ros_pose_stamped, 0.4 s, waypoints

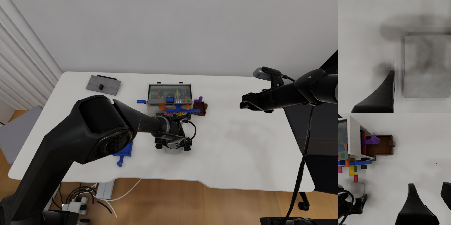R 369 -270 205, 38 26 -89, 3 -96 -27, 39. L 290 -9 14, 17 1 -99, -4 -100 -2, 84. Camera 22 -2 684, 54 2 -84, 3 -100 0
right_pose: {position: {x: 0.3688, y: -0.2704, z: 0.2047}, orientation: {x: -0.971, y: 0.010, z: -0.194, w: 0.136}}
right_gripper: {position: 0.0388}
left_pose: {position: {x: 0.2895, y: -0.0089, z: 0.0138}, orientation: {x: -0.996, y: 0.023, z: -0.084, w: 0.008}}
left_gripper: {position: 0.0837}

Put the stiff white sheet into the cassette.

right_pose: {position: {x: 0.3688, y: -0.2705, z: 0.2046}, orientation: {x: -0.971, y: 0.011, z: -0.194, w: 0.136}}
right_gripper: {position: 0.0380}
left_pose: {position: {x: 0.2936, y: -0.0099, z: 0.0136}, orientation: {x: -0.996, y: 0.019, z: -0.088, w: -0.001}}
left_gripper: {position: 0.0835}
